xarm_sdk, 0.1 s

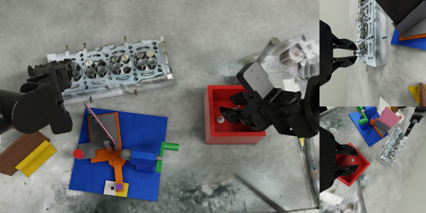R 424 -196 144, 40 34 -85, 64 -77 0, 34. L 601 260 118, 66 7 -75, -10 99 0, 22. Camera 156 16 993, 32 -3 -95, -9 -100 0
right.set_servo_cartesian([424.3, -196.3, 144.3, -180.0, -31.8, 40.1])
right.set_gripper_position(273)
left.set_servo_cartesian([600.9, 259.9, 117.9, -179.9, 41.4, -174.1])
left.set_gripper_position(177)

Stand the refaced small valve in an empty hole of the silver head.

right.set_servo_cartesian([424.2, -196.1, 144.4, -180.1, -31.8, 40.1])
right.set_gripper_position(276)
left.set_servo_cartesian([600.8, 260.0, 115.0, -180.0, 41.4, -174.3])
left.set_gripper_position(0)
